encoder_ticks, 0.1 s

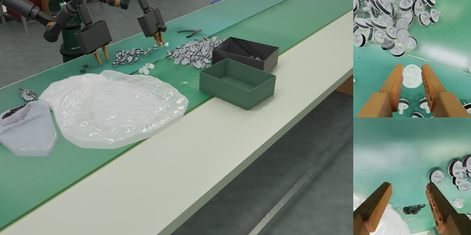R joints 130 -128 80 90 -25 -120 18, 449 -184 48, 25 14 -96, 3 99 15, 34. L joints -115 -135 122 -73 41 105 -50, 544 81 65, 38 12 -92, 30 -95 0, 18. Camera 1802 -1306 826, -55 65 -53, 77 64 0
3531,589,2958,3068,1769,688,2252,34,734,517,3436,1217,2519,3244,1479,18

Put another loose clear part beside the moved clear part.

3526,641,2925,3053,1861,829,2093,34,822,567,3514,1024,2514,3321,1588,11
